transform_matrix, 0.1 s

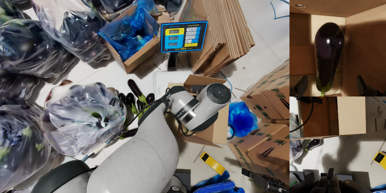R 214 -440 431, 10 49 -87, -19 -85 -50, 0. L 456 -346 242, -10 -25 -96, -8 -96 26, 89. Camera 419 -36 927, 15 0 -99, 4 -100 1
right matrix: 0.977 -0.189 0.103 0.214 -0.215 -0.845 0.489 -0.440 -0.006 -0.500 -0.866 0.431; gripper: 0.000
left matrix: 0.993 -0.075 -0.096 0.456 -0.097 -0.962 -0.253 -0.346 -0.074 0.261 -0.963 0.242; gripper: 0.089

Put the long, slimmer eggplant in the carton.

right matrix: 0.977 -0.188 0.104 0.214 -0.215 -0.846 0.488 -0.441 -0.004 -0.499 -0.867 0.431
left matrix: 0.992 -0.074 -0.102 0.457 -0.098 -0.962 -0.253 -0.339 -0.080 0.261 -0.962 0.304; gripper: 0.077
